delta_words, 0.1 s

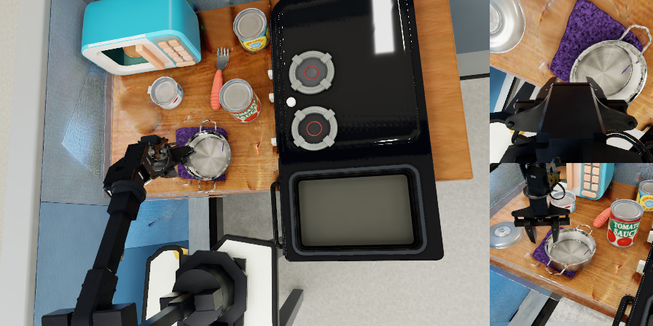R -300 660 105, 0 100 2, 87 -1 49, 34. Camera 724, -24 96 15, 97 25 0

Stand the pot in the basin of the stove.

R down 8 away 1 tipaway 0 open 1
